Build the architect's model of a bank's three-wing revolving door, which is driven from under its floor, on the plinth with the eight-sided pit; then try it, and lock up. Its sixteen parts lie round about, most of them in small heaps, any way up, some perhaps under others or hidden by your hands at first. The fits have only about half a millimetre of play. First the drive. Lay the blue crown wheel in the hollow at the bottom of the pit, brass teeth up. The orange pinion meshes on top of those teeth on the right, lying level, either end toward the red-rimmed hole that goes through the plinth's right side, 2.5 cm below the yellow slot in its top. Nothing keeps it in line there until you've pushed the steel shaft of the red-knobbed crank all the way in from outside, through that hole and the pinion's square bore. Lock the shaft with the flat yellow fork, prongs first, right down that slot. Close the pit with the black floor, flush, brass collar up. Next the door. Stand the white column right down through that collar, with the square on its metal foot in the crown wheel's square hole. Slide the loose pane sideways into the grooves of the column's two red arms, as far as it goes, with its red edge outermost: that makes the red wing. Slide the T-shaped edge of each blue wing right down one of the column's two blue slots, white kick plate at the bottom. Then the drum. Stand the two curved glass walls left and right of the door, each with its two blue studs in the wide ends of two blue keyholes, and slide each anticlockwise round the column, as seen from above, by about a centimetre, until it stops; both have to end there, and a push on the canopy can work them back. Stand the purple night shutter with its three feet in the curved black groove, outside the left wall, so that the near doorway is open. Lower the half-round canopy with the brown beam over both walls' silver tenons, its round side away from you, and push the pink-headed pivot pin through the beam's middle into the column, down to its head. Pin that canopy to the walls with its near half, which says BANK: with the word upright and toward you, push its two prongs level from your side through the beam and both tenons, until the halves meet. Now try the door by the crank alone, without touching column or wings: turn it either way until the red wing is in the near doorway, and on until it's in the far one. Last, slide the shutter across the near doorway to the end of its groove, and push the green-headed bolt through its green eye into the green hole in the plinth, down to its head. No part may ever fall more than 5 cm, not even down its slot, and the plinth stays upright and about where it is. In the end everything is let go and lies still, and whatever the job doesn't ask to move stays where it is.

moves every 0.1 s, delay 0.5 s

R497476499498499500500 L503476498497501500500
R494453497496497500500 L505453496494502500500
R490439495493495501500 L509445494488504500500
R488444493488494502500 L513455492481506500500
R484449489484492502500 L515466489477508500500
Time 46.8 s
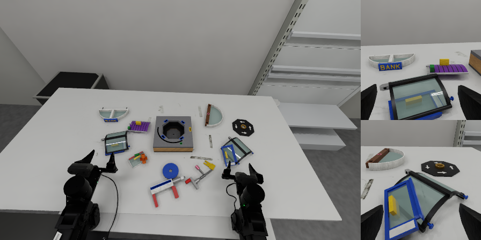C551 R574668327518518597598496483088 L416656331505504600600502495088

R482452485482491502500 L514473486476508501500
R481457481480490502500 L514480483476508502500
R481462477479490501500 L513483481476507503500
R482467473479490501500 L510486479476507505500
R484471470479491501500 L507488477477506506500
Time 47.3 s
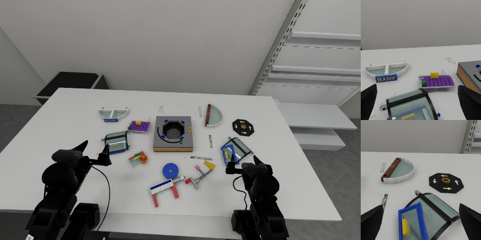C551 R569640325508530595600495493088 L420629328512520597599500488088

R489482475483493501500 L504495480482505505500
R494493481487496500500 L500501485487503504500
R496497486491497500500 L500502489490502503500
R497496489494498500500 L501501492493502503500
R497496491495498501500 L500501494494502502500
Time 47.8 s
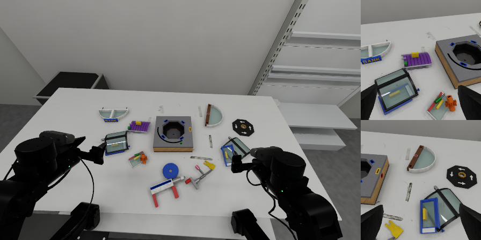C551 R560618316492556583599498511088 L426615319522552583597499475088

R497496493496498501500 L499501495495501502500
R497496493496498501500 L501501495495501502500
R497496493496498500500 L501501495495501502500
R497497493496499500500 L498501496495500502500
R498499496 L498502498496500501500
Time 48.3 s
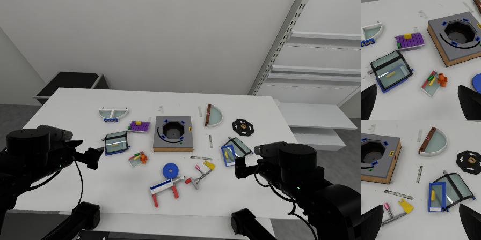C551 R558614309488566574599499517088 L426613314522563574596500472088

L499503499
L501503500
L501503500
L500502500
L499502501
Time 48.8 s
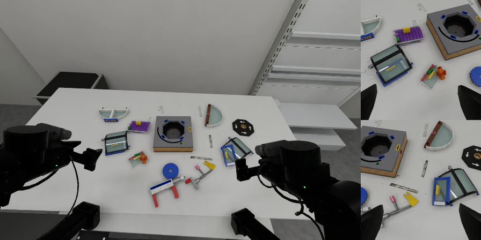C551 R556612307485570570598501520088 L426612312522567571596500470088

L499502500
hold
hold
hold
hold
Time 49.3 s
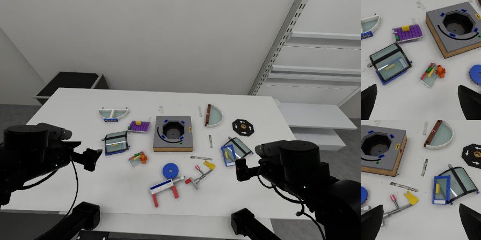C551 R556613307486570570598501519088 L426612312522568570595500470088

R489505509496501503500 L509502512500505500500
R478509518491502505500 L517503525501509499500
R472512523489503506500 L521503533502512498500
R482507516493503505500 L515500523502509498500
R481507513494504504500 L514500521503509498500
R474510513493504504500 L516503524503510499500
R470514517490505504500 L519505530503512498500
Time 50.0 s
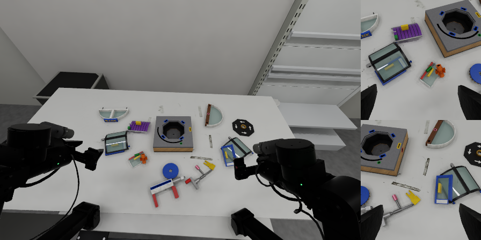C551 R552614310484574565598504519088 L429614316526569568594500465088

R479510513493504503500 L514502522503509498500
R478511510494504503500 L514502521504510498500
R472513509493504503500 L516505523504511498500
R468518511492505502500 L519508527504512498500
R478512508495505501500 L514504520503509498500
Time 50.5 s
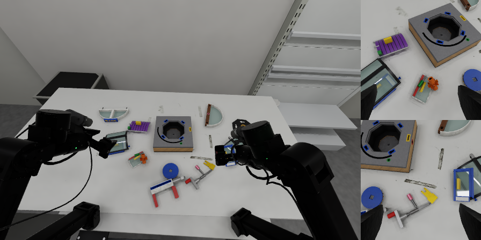C551 R541621318483583553598512513088 L437616327538568563587498450088

R479513506495505501500 L513503518504509498500
R474516505494505500500 L515506520504511497500
R469521505493506499500 L516509524505512497500
R478515504496505499500 L512506518504509498500
R480515503496505499500 L512505516505509498500
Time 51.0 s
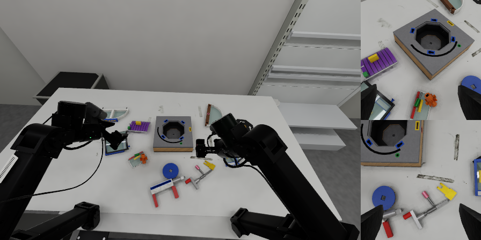C551 R529628322484588544599515505088 L444620337550565558578497437088

R476519501496505498500 L513508517505511497500
R471524500494506498500 L515510520505512496500
R480517501496505499500 L511507515504509497500
R482518499497505498500 L510507514505509497500
R478522496497505497500 L511509515506510497500
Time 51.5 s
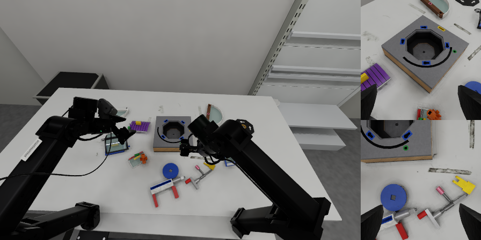C551 R517636323487592536599515497088 L450625345560561552567498426088

R473527495496506496500 L513513517506511497500
R482520498497505497500 L510508512505508497500
R484520497498505497500 L505502506503505498500
R482524494498505497500 L502498502
R479529492498505496500 L500498501
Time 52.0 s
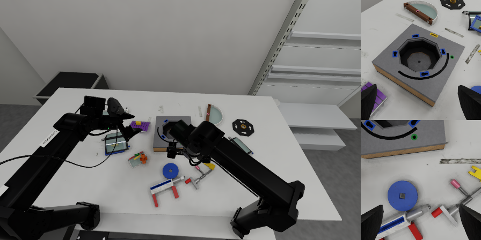C551 R505646322493595529599511490088 L455631353570555545554499416088

R486523495498504496500
R493521498499504497500
R497521500500503497500
R497520501500502497500
R497518501500501497500
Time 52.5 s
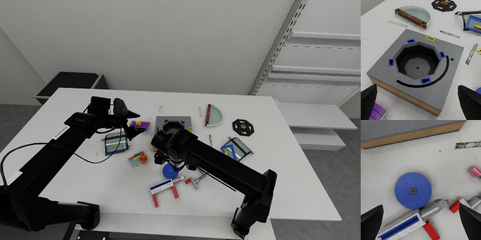C551 R495657319498597524598506483088 L458633356575552541548501412088

R499514501
R500513500
R500511501500501497500
R500511501500501497500
R500511501
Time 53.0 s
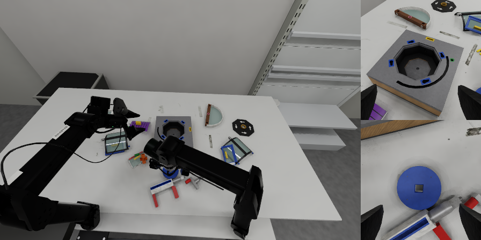C551 R491665318501597523598504479088 L457633356575552541548501412088

R500510500
R502508500
R503506501
R503504501
R503504501
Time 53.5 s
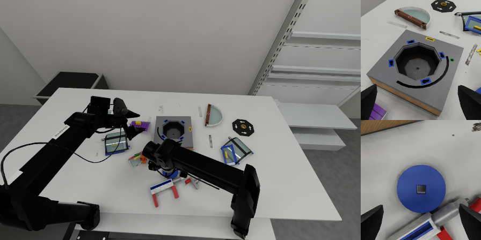C551 R490669318502597523598503479088 L457633356575552541548501412088

R503504501
R503504501
R503503501
R502501501
hold
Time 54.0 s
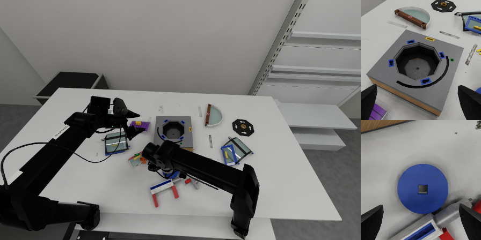C551 R490670318502597523598503479088 L457633356575552541548501412088

hold
hold
hold
R501505503
R502509507
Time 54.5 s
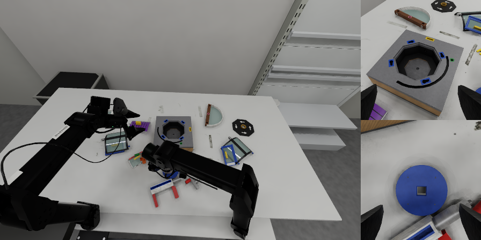C551 R490671318504597523598501478088 L457633356575552541548501412088

R501512509500500500500
R500512510
R500512510
R500512510
R499513509
R499513508
R499514506
R499514505
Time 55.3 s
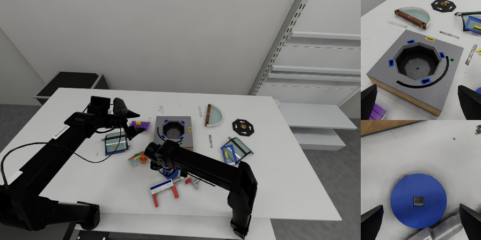C551 R492676322505597523597500477088 L457633356575552541548501412088

R497510499
R496506494
R496503492
R496501492
R496500493
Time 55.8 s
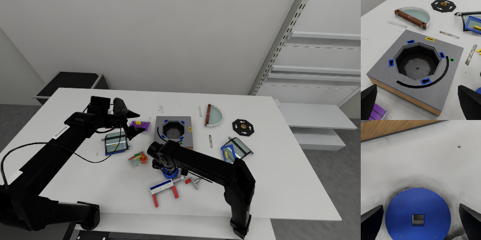C551 R493683325505597523597500477088 L457633356575552541548501412088

R497500493
R498500495499500501460
R498500496499500501460
R499500496499500501460
R499500496499500501460
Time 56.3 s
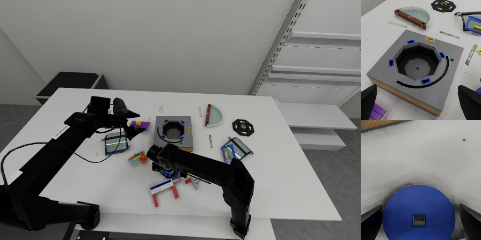C551 R492685323505597523598500478088 L457633356575552541548501412088

R499500497499500501460
R499493496
R499486497
R498472498
R498461500
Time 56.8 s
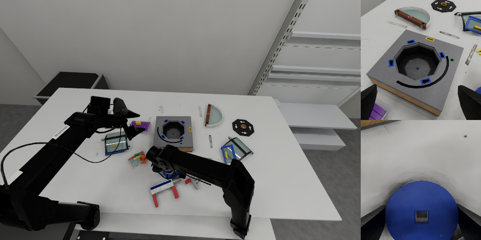C551 R492685322505597524597501478080 L457633356575552541548501412088

R499472499
R501488498
R500498499
R498498500
R498498501
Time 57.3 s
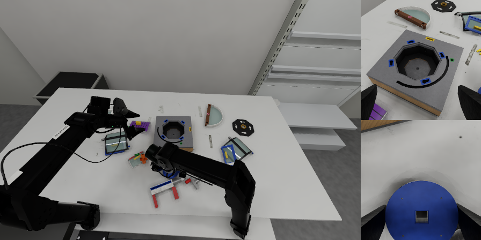C551 R491677322504597523597501478080 L457633356575552541548501412088

R498498501
R498498501
hold
hold
hold
hold
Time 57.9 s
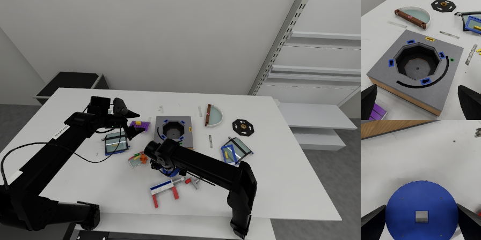C551 R491674321505597523597500478080 L457633356575552541548501412088

R509490494502503503490 L506500499495500497460
R518479488505505507490 L512499497490500494460
R520473487507505510490 L514499495488500492466
R520475489509507512490 L516499493485500491485
R522477491510508514490 L519498492482500490495
R521479494511509516490 L521499491480500489500
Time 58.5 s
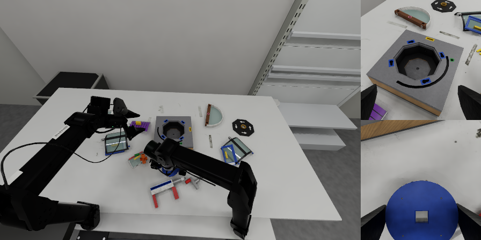C551 R492673321504597523597502477080 L458633356576552540547499412074

R518481497511509516490 L520499491480500490500
R515484500510509516490 L519499491479500491500
R513485501510509517490 L519499490479500491500
R512486504510509518490 L519500490479500492500
R511486505510509518490 L518500490479500493500
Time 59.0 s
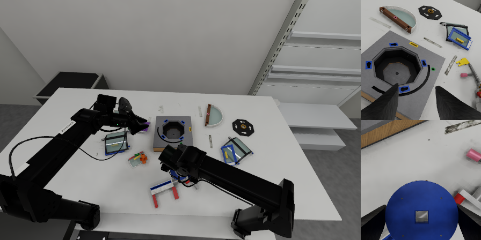C551 R503661314487593536591525468080 L466632353583549527545472415041

R509486506509509518490 L517501490479501493500
R509486507509509518490 L517501490478501494500
R509486508509509518490 L517502490478501495500
R508485508510509518490 L517502490478501495500
R507485508510509518490 L516503489478501495500
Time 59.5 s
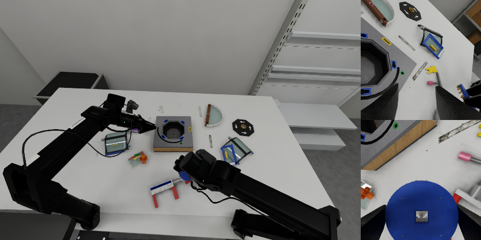C551 R510655312470581551576552462080 L475632349589544512539441430041

R507485509509508519490 L516504489478501496500
R506485510509508519490 L516506490479501497500
R503485510509508520490 L516507490479502497500
R502487511509508520490 L516508490479502498500
R502487512509507520490 L516508489478502498500
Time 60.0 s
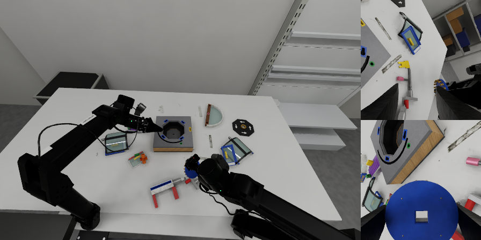C551 R515650314458564565554575461080 L482633344592538495532417454041

R500487513509507520490 L518509488478502499500
R499487513509507520490 L521510487479503499500
R499489513509506518490 L527510487484502500500
R499490511508505516490 L529508488489501500500
R499490509507503513490 L527505491494500500500
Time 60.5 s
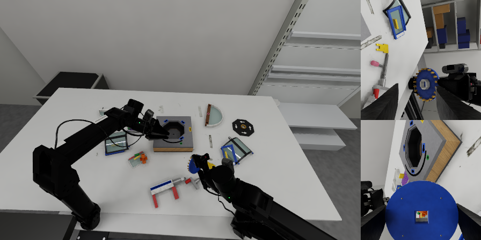C551 R517646318451542577525591466080 L490636339593531480528405485041

R499491507506502511490 L521505495496499500500
R498494510507503513490 L512504500
R498497512507503516490 L505502503
R499495510506503514490 L502501503
R499492506506501512490 L501502502
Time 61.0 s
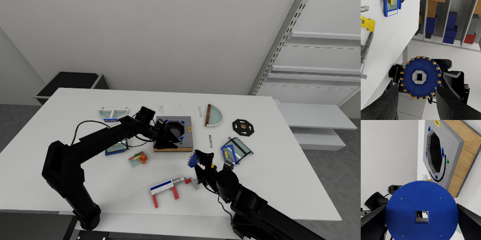C551 R517644323450521584498597475080 L502640331592524469528404508041

R500495505506501510490 L501502502
R500498505506501509490 L501501502
R500497505506501508490
R500496505506501509490
R500496504505500508490
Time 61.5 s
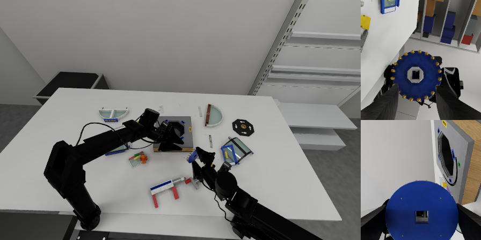C551 R516646328453507588481596482080 L504641331592523469527404510041

R501494501504500506490
R500493499503499503490
R500495498502499502490
R500496498
R500496498
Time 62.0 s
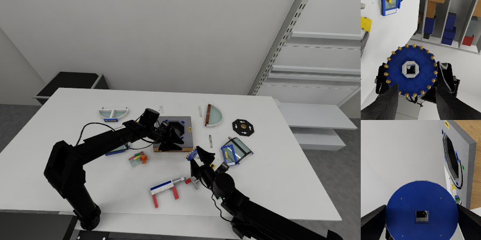C551 R516648330455500589473595486080 L504641332592524470528404509041

R500496499
R499497499
R500498499
hold
hold
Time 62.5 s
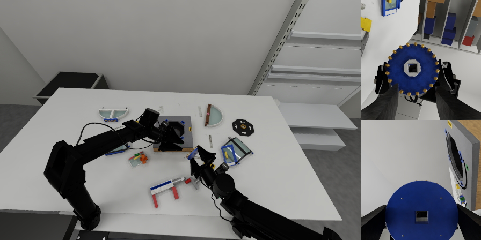C551 R517648330455498589471595487080 L504641332592524470528404509041

hold
hold
L510503497499501500500
L517506494
L517506495498500501500
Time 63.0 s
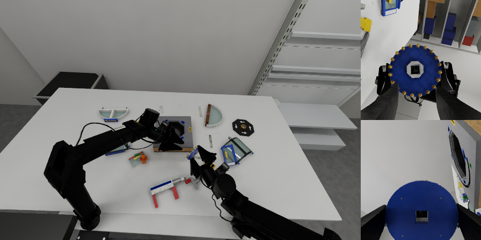C551 R517647330454496589469594488080 L504641332592524470528404509041

L514503497
L512503498
L510503497
L506503499
L505502499
L506502499
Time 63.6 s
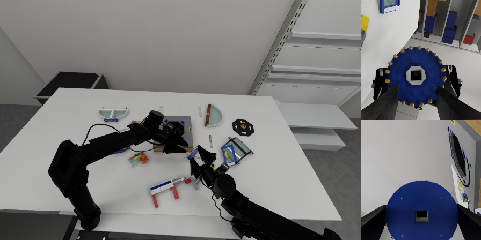C551 R517647330454496589469595488080 L510643329592524469529405510041

L505502498
L504502499
L504502499
L505502499
L504502499
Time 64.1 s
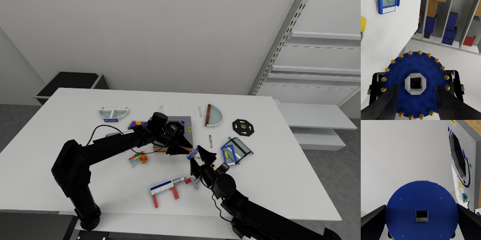C551 R517647330454496589470595488080 L514644328592524469529405511041

L502501500500500500460
L501501501500500500460
L500501500500500500475
L500500500500500500477
L500500500500500500477
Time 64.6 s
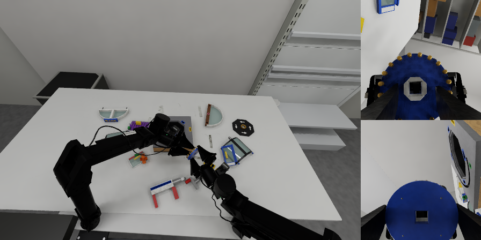C551 R517647330454496589470595488080 L516644327592524469529405511041

L500500500500500500477
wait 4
R499501500500500500514
R499500500500500500508
R500499500501500500507
hold
hold
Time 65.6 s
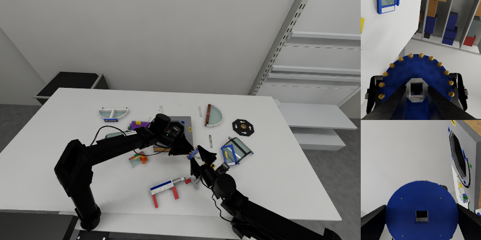C551 R517647330454496589470595489080 L516645327592524469529405511024

hold
R504501494
R507501488
R508503486
R508504488
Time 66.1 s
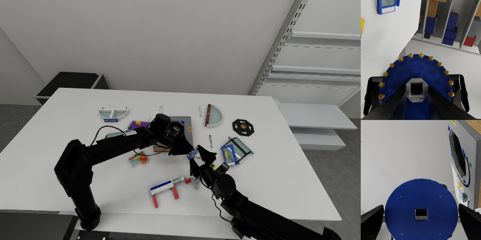C551 R516647330454496589470595489087 L516645327592524469529405511024

R507504490
R506505492
R505504493
R505503494
R505503494
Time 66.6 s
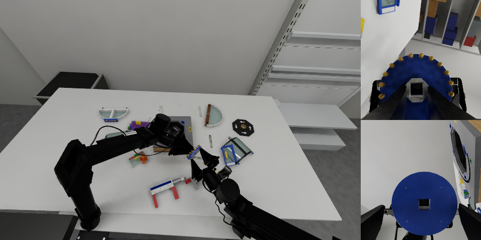C551 R519645325453494588468594490087 L516645327592524469529405511024

R505504494
R504503496
R502503499
R501502501
R501502501
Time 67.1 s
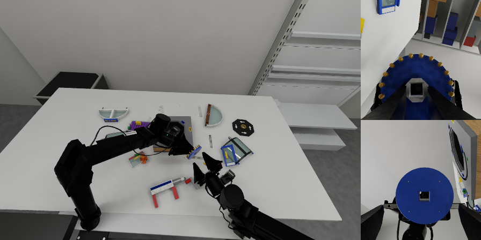C551 R521646321453494588469594490087 L516645327592524469529405511024

hold
hold
hold
hold
R501496502502500492500 L502503513507497503490
